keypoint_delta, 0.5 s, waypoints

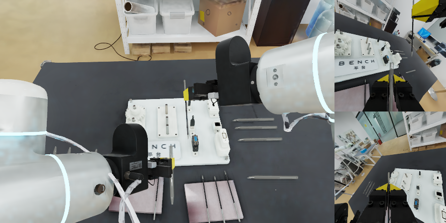R 42 354 352, -63 62 47, 78 46 43, 2. L -1 465 253, 60 63 49, 80 -49 -35, 8. Camera 592, -1 75 66, 100 1 0

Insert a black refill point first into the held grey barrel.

R501511507498494505490491501 L527492499502493503516486499
